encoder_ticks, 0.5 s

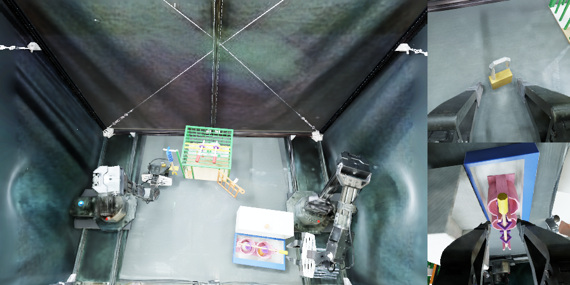R joints 73 -25 42 -25 71 -85, -185 -316 159, 8 39 -92, -98 22 1, 30. L joints 11 16 65 102 57 -169, 221 265 11, 86 -12 -49, -14 -99 -1, 44. Camera -216 10 1234, 44 -1 -90, 1 -100 2
2876,1765,2531,1760,2860,1077,30,2168,2225,2782,3209,2699,126,44

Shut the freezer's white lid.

2764,1785,2422,1867,2971,1141,30,2168,2225,2782,3209,2699,126,44
